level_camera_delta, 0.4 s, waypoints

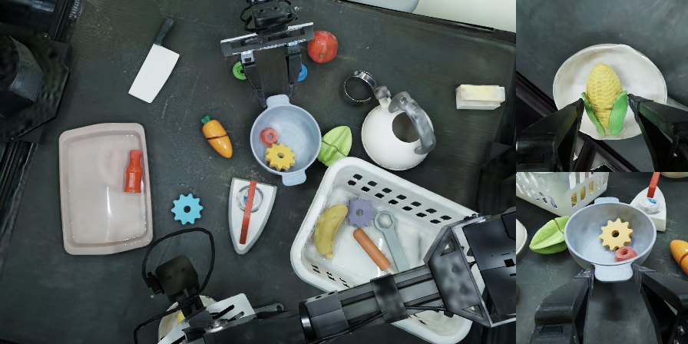R 40 699 242, 20 36 -91, -98 0 -21, 39. L -90 710 -142, -27 96 -9, 83 28 48, 45. Camera 753, 1 99 16, 100 -1 0

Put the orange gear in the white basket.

R500500500500500500494 L499499499500500500511
